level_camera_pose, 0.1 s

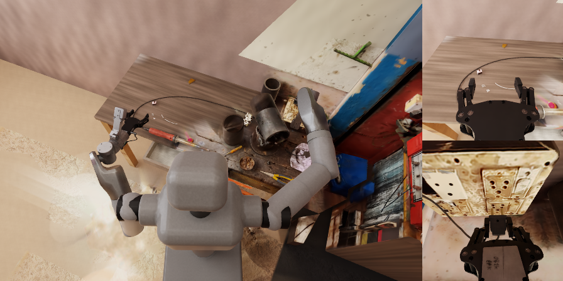R 496 1090 781, 21 85 48, -92 1 39, 30. L -316 999 651, 32 26 91, 95 -5 -32, 70. Camera 1197, 2 89 46, 100 -2 0
R624772445521585548408501539030 L421750413532526591595495468070

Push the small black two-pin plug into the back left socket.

R624773446521585548408501539000
